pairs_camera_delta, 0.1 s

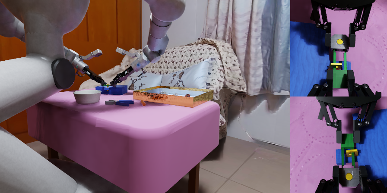R -166 -74 1070, -79 56 24, 28 -1 96, 26. L -231 -74 1088, 78 58 -22, -26 -1 -97, 18. Camera 180, -1 -98 -17

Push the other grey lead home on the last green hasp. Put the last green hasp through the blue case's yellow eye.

R: position x=-11 y=+0 z=+2 grip=-26 | L: position x=+0 y=+0 z=+0 rotation rx=+0.0 ry=+0.1 rz=-0.1 grip=-18
